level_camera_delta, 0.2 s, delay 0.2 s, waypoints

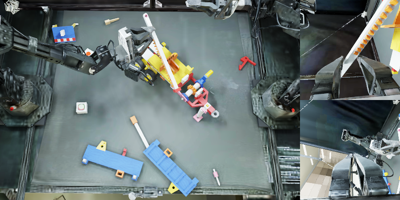R 107 585 489, -100 -4 3, -3 96 29, 0. L 8 768 520, 87 2 50, 1 100 -7, 29. Camera 993, 0 93 35, 100 0 0

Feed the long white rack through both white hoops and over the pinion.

R500500500499500500500 L500502500500499499499
